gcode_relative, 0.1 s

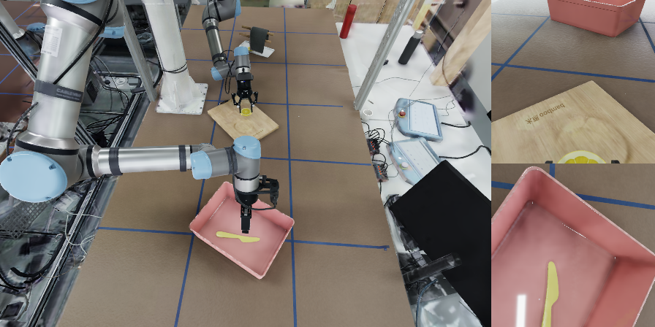R 412 -806 169, 1 -34 -94, 2 -94 34, 87. L 369 -154 71, 13 -78 -61, -99 -16 0, 57. Camera 434 -1137 996, -4 57 -82, 100 7 0

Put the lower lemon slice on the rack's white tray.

T1 G91 G1 X0.0 Y0.0 Z0.0 A0.0 B0.0 C0.0 S87.6
T2 G91 G1 X-0.2 Y-0.3 Z-0.4 A0.0 B0.0 C0.0 S17.6
